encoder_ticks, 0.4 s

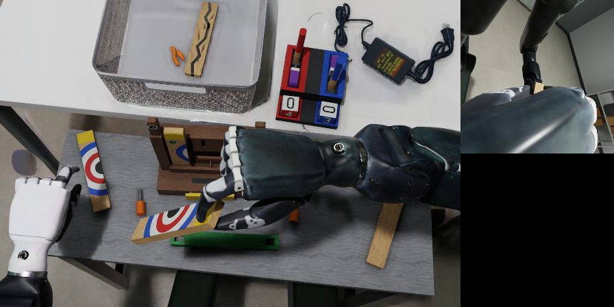R joints -88 -39 78 -12 27 -25 -7, 273 85 344, -67 63 -40, 16 64 75, 12, tips -29 91 165, -31 130 175, -32 98 117, -51 101 113, -69 103 108. L joints 8 29 -1 -20 60 7 4, 391 324 77, 73 -11 -67, 68 2 74, 24, tips -12 98 168, -14 142 178, 0 104 118, 20 108 119, 38 109 119. Camera 150 50 875, 36 3 -93, 8 -100 0
1047,1606,2932,1909,2353,1761,1964,12,-29,91,165,-31,130,175,-32,98,117,-51,101,113,-69,103,108,2144,2373,2031,1816,2731,2132,2091,24,-12,98,168,-14,142,178,0,104,118,20,108,119,38,109,119

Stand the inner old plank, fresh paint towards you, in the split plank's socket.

1383,1477,2594,1782,2033,1797,2005,0,-29,91,165,-31,130,175,-32,98,117,-51,101,113,-69,103,108,2144,2373,2031,1816,2731,2132,2091,30,-12,98,168,-14,142,178,0,104,118,20,108,119,38,109,119
